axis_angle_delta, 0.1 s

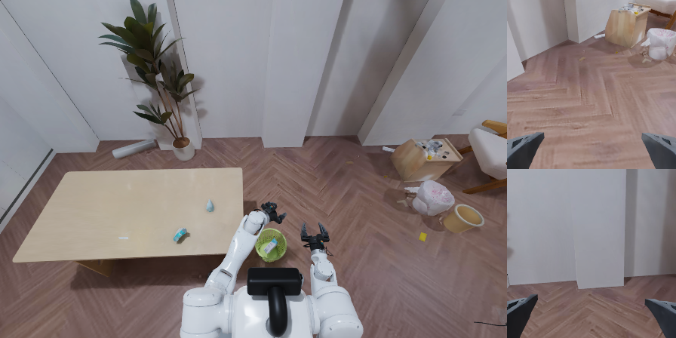R 445 -288 76, 99 2 -12, 1 -100 -6, 85. L 544 -114 68, 58 -64 -50, -74 -67 0, 76. Camera -62 64 1214, 62 -1 -78, 0 -100 2

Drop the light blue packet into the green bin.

left position: 0.0 0.0 0.0; gripper: 7.6
